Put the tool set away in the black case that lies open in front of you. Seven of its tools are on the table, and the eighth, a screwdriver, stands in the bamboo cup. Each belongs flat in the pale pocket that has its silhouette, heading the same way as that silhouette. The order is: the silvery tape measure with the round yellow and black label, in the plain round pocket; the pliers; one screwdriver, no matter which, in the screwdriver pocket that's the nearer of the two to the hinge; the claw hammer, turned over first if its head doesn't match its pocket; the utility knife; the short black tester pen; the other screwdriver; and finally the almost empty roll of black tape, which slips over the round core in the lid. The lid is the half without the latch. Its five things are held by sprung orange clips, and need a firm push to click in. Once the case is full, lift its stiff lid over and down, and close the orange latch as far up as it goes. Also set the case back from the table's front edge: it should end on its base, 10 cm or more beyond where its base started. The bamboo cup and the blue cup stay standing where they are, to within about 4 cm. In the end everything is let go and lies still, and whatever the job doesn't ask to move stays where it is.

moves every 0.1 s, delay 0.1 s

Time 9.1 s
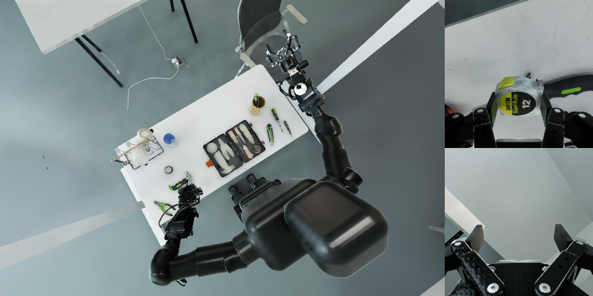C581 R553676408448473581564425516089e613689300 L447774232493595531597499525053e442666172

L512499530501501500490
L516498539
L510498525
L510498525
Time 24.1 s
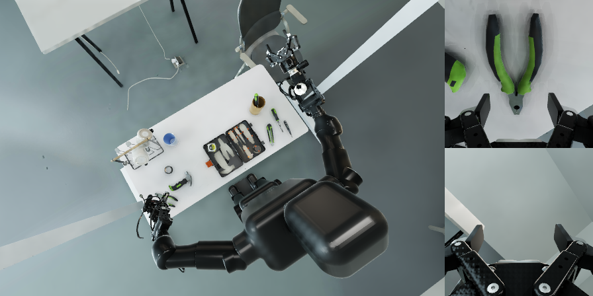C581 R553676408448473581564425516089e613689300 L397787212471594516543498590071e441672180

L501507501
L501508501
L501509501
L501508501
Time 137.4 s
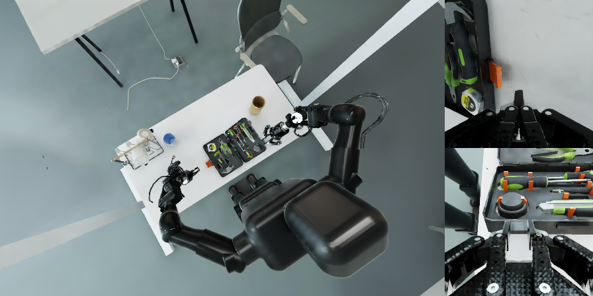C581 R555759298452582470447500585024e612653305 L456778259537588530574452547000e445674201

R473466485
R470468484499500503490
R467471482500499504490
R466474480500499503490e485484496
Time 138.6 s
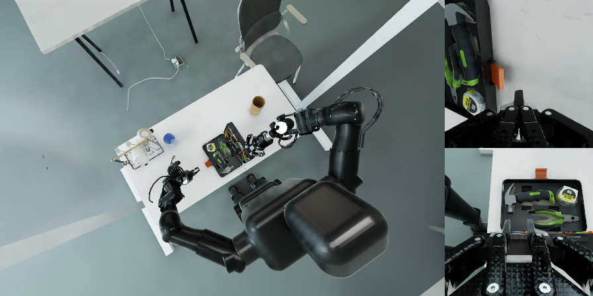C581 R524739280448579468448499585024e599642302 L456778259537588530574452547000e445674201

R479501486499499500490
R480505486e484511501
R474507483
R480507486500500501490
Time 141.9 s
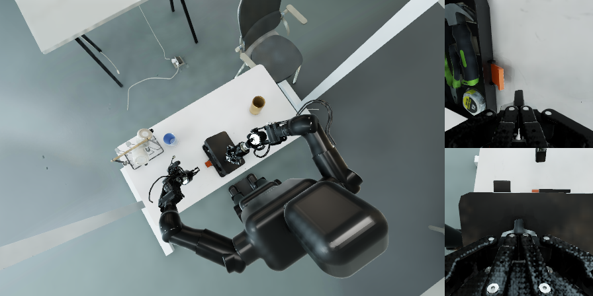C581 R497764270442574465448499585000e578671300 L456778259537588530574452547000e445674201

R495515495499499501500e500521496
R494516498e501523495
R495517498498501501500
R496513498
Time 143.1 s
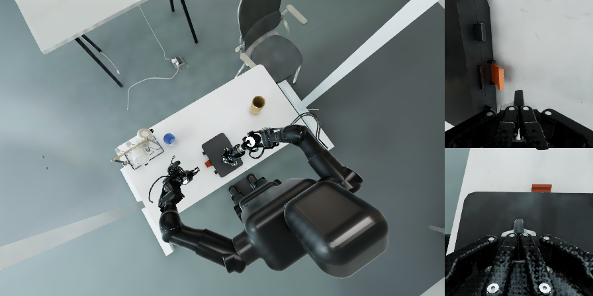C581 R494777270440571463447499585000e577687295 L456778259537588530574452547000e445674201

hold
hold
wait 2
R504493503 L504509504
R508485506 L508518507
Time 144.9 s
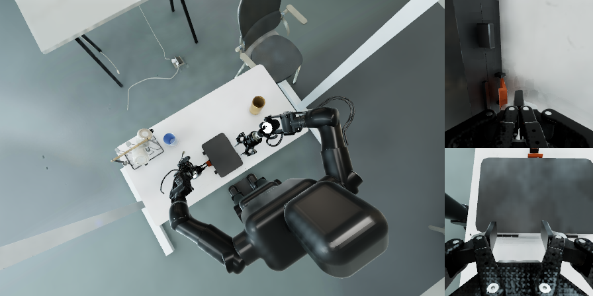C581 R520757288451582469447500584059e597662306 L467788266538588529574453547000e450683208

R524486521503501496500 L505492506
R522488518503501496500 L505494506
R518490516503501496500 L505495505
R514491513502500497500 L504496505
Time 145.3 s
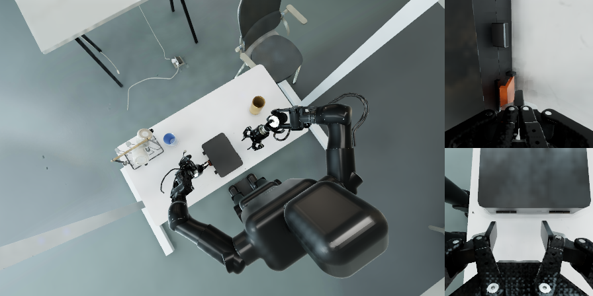C581 R529752295456586473447500585059e603656306 L469786268537588529574453547000e450682209

R509494507 L502497504
R507496507 L502497503
R508497506501500499500 L503498503
R508496507e500489498 L502498503
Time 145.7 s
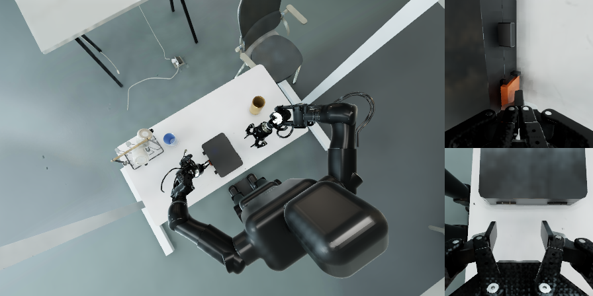C581 R532750298458587474447500585059e605653305 L470786268537588529574453547000e450681209

R507496505501501499500e498489498 L502498503
R504496505502500499500 L502498503
R505497504 L503498503
R506497505500500498500 L503498503
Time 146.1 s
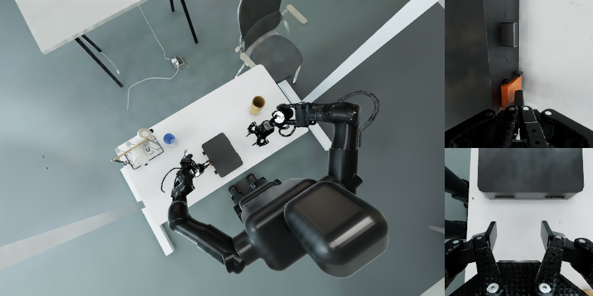C581 R534749300459588475447499585059e605650305 L471785269537588529574453547000e450681209

R505498504 L503498503
R501499503 L501498503
L501499503
L501499503
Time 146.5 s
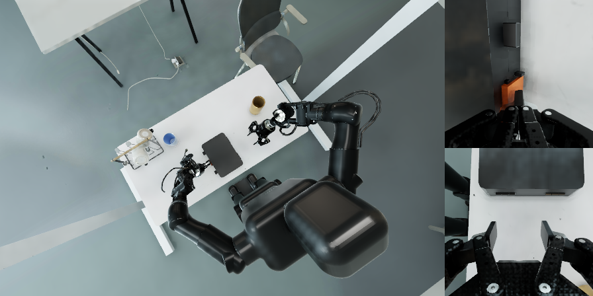C581 R535748300460588475447500585059e606649305 L471785269537588529574453547000e450681209

L501499502
L502499502
L501499502
L501499502
L501499501
L499495493500501500500
L496491486500501501500
L499492474499500505500
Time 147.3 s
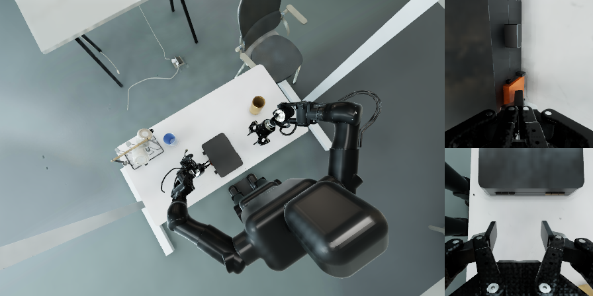C581 R536748300460588475447500585059e606649305 L472783268538587530575452546000e448679207

L502495465498498508500
L505496470498499505500
L507498472498499507500
L512500469497498510500
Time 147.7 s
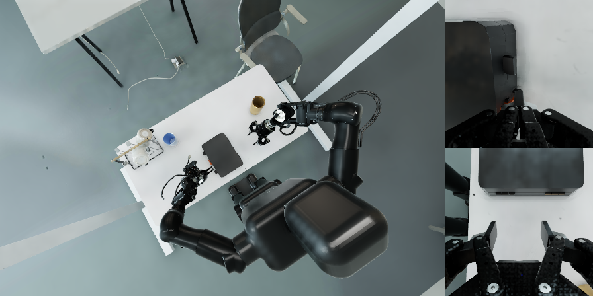C581 R536748300460588475447500585059e606649305 L474781257528591530579461548000e444673200

L519499465497499508500
L511500476498499505500
L514502478497499506500
L520504475497499509500
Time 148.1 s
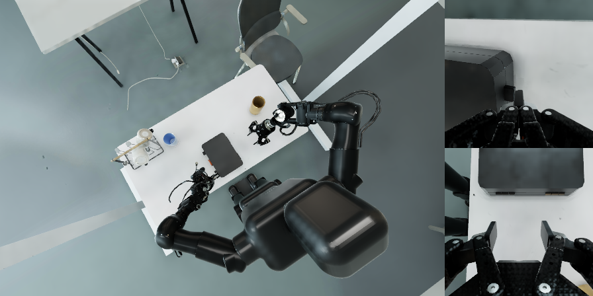C581 R536748300460588475447500585059e606649305 L480781248517594528581470551000e444673198

L529504471497500509500
L532507481497500508540
L537510490497500506540
L537511495498500505540e522516543
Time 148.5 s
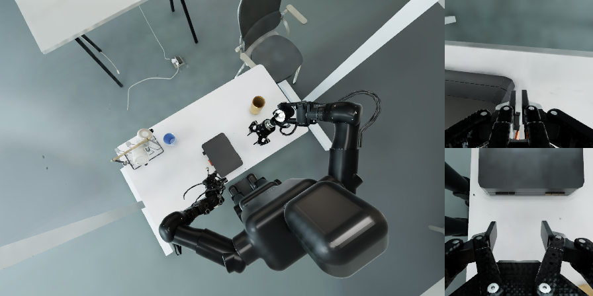C581 R536748300460588475447500585059e606649305 L492783241504596526583482553029e447677205

L535512503498501502531e526512545
L532511514500503502519
L528511517500501502508
L527512516
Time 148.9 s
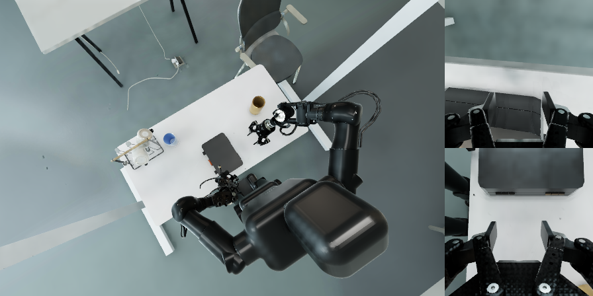C581 R536748300460588475447500585059e606649305 L505787245502597525584485553060e457683219

L524511520e528504529
L512508520e521496524
L500503521
L489502520
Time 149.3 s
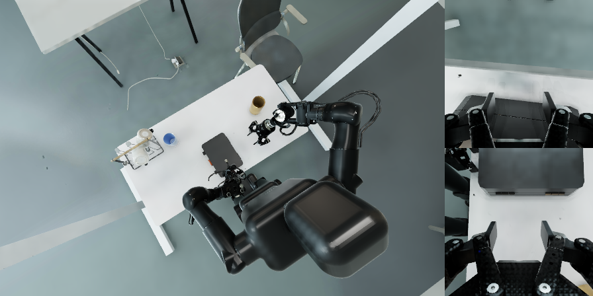C581 R536748300460588475447500585059e606649305 L511790253502597524584485553060e465684227

L485501521e503487509
L480500527e504484510
L473498534503500503500
L473498535504499503500
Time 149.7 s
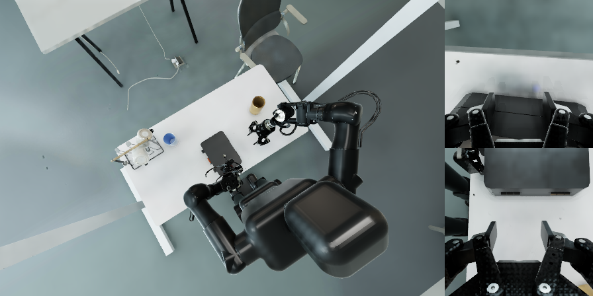C581 R536748300460588475447500585059e606649305 L508790261504597522584485552060e467681230

L475499531502498502500
L474499531502498502500e504491506
L474498532502499503500e506491507
L475497530502500504500
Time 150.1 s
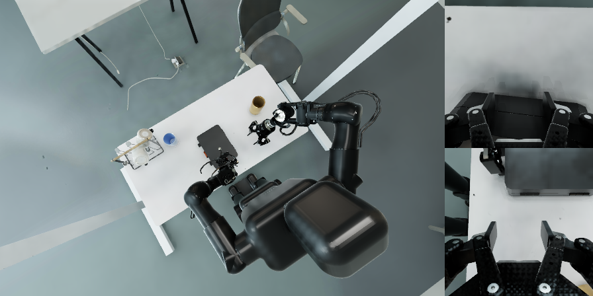C581 R536748300460588475447500585059e606649305 L501791270504597522584485552060e468679231

L478498528503499502500
L481499521
L483499517501498502500
L487499510
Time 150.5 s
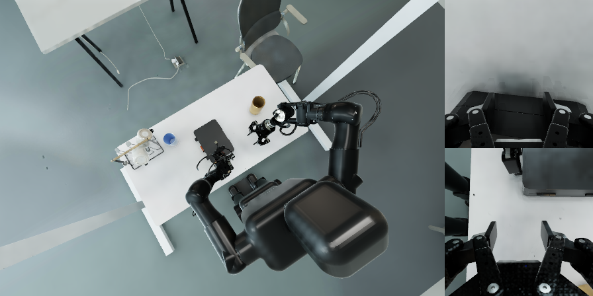C581 R536748300460588475447500585059e606649305 L497790278504597523584484552060e469678232

L489498507501499502500
L491493497
L493487490502499502500
L489476483
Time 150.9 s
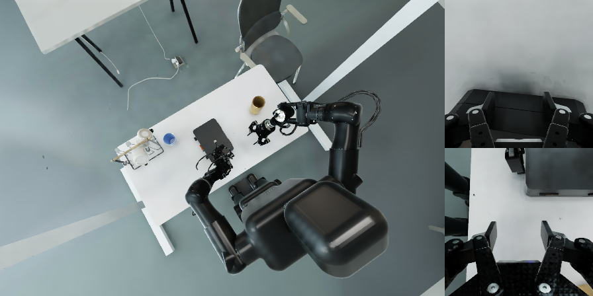C581 R536748300460588475447500585059e606649305 L496787278503597525584484552060e467674232

L486468478
L478457480e482453489
L475452480e484446485
L474455487
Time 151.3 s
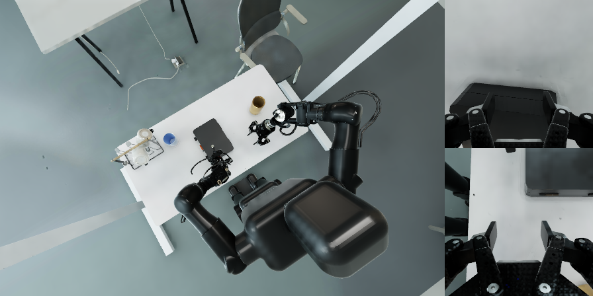C581 R536748300460588475447500585059e606649305 L492772268503597524584484552060e460661227

L478463489
L485481492
L491494497e501490498
L495500497e503495502
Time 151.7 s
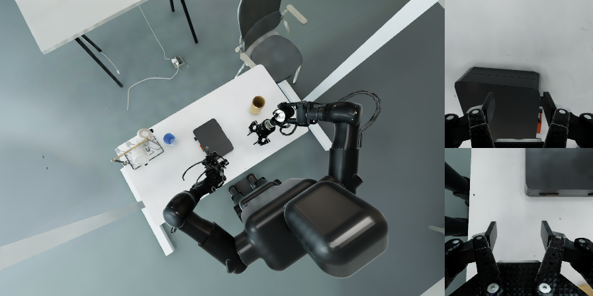C581 R536748300460588475447500585059e606649305 L487762265503597525584484553060e457650222

L497500499
L497501499
L497502498
L497501498
L497501499
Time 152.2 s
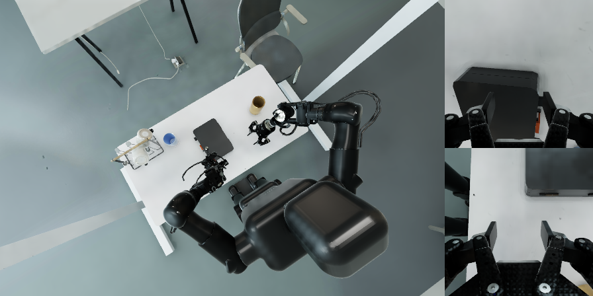C581 R536748300460588475447500585059e606649305 L486762265502597525584485552060e457649223

hold
hold
hold
hold
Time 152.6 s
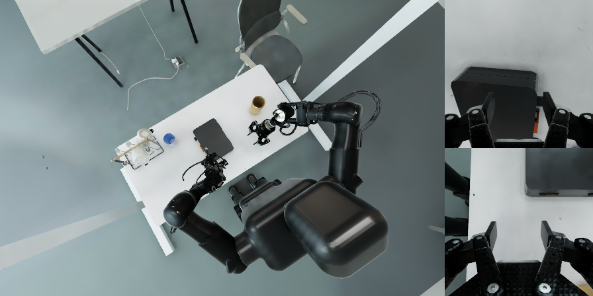C581 R536748300460588475447500585059e606649305 L486762265502597525584485552060e457649223

hold
hold
hold
hold
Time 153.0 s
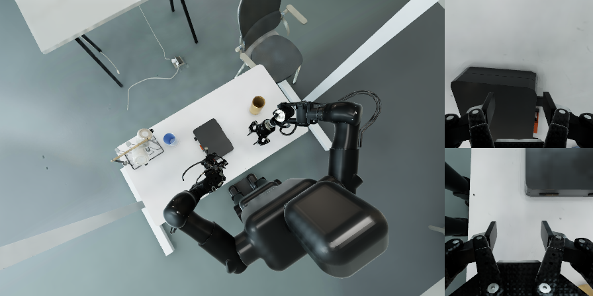C581 R536748300460588475447500585059e606649305 L486762265502597525584485552060e457649223

hold
hold
hold
hold
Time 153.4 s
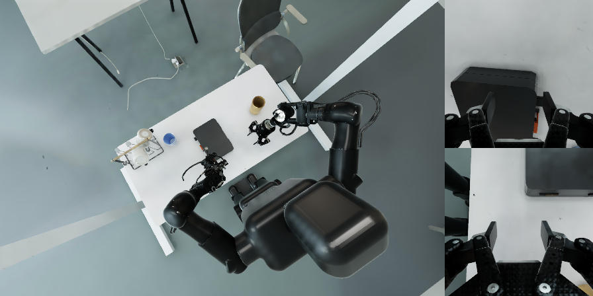C581 R536748300460588475447500585059e606649305 L486762265502597525584485552060e457649223

hold
hold
hold
hold
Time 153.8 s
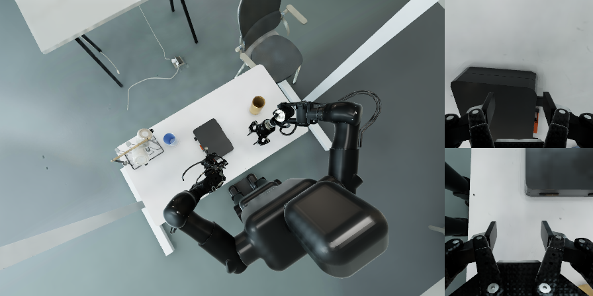C581 R536748300460588475447500585059e606649305 L486762265502597525584485552060e457649223

done
